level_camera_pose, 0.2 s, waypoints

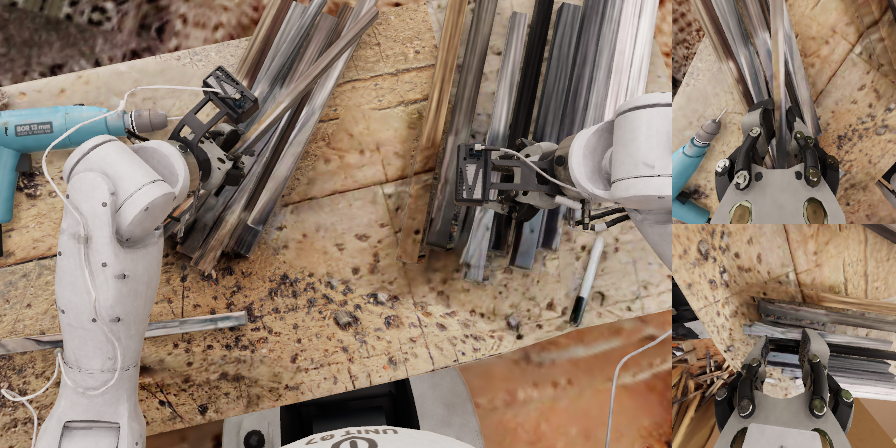R 208 751 168, -42 91 7, 7 -4 100, 42. L -140 804 234, 38 82 42, 74 -1 -67, 15. Camera 930, 0 99 15, 100 0 0
R552688292458591507507496600042 L465701309538582542574499433015

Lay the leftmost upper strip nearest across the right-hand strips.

R547687289465594498491499600041 L475700302547582532556500417000
